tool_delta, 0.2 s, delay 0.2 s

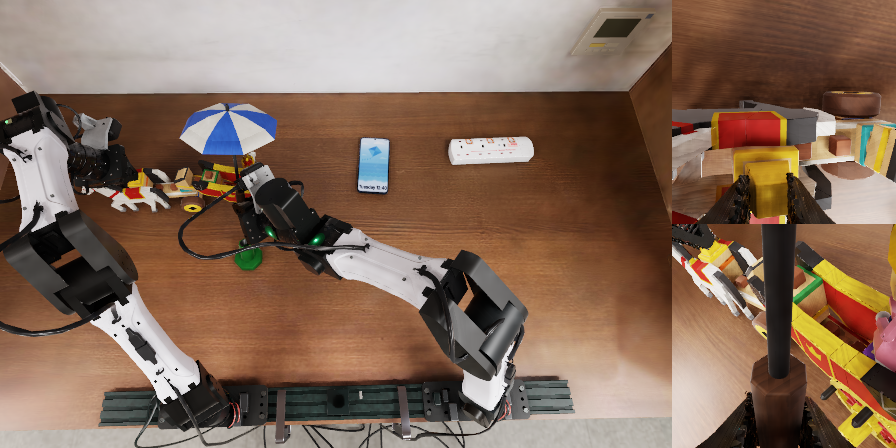R -173 705 338, -71 49 51, 69 31 66, 16. L -420 735 422, 20 93 30, 97 -24 8, 19. Camera 860, 1 92 39, 100 -1 0

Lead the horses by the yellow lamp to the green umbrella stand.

R496499511501497496484 L498481495502501498481
